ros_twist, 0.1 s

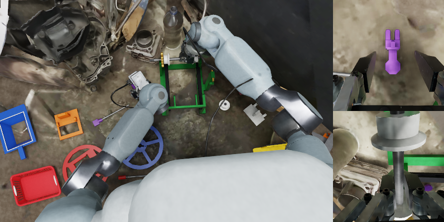R 545 -49 161, 13 26 -96, -99 3 -13, 12. L 475 143 60, 42 25 -87, 52 -85 1, 51. Camera 104 48 1194, 22 -2 -98, -9 -100 0

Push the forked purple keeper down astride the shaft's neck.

right_twist: {linear: {x: 0.003, y: -0.003, z: -0.011}, angular: {x: 0.00, y: 0.00, z: 0.00}}
right_gripper: {position: 0.000}
left_twist: {linear: {x: 0.000, y: 0.000, z: 0.000}, angular: {x: 0.00, y: 0.00, z: 0.00}}
left_gripper: {position: 0.050}
